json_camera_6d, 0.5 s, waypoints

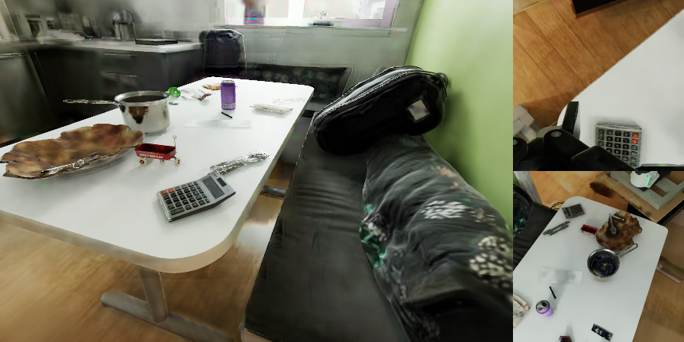R -342 -204 295, -1 96 27, -53 -24 81, 88. Camera 321, 3 -87 -50
{"arm": {"position": [-0.342, -0.204, 0.295], "rotation": [-0.848, 0.138, -0.512, -0.530, -0.237, 0.814], "gripper": 0.088}}

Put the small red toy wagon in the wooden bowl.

{"arm": {"position": [-0.300, -0.169, 0.511], "rotation": [-0.999, -0.043, -0.027, -0.005, -0.443, 0.897], "gripper": 0.088}}
